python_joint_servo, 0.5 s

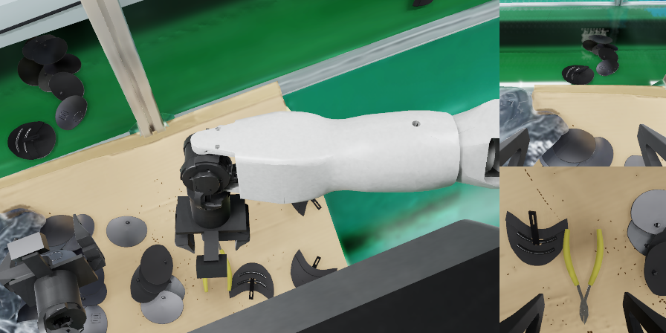R joints -43 -34 77 107 21 2 87, 346 9 77, -32 12 -94, 34 94 0, 66. L joints -32 3 2 -127 4 27 -1, 442 237 144, 93 0 -37, -1 -100 -1, 89. Camera 150 30 989, 31 -13 -94, -38 -92 0
right.servo_j([-0.758, -0.601, 1.352, 1.871, 0.370, 0.033, 1.510])
right.gripper.move(0.066)
left.servo_j([-0.551, 0.060, 0.028, -2.209, 0.065, 0.471, -0.016])
left.gripper.move(0.089)

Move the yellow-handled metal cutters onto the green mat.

right.servo_j([-0.809, -0.591, 1.441, 1.846, 0.348, 0.023, 1.449])
left.gripper.move(0.090)
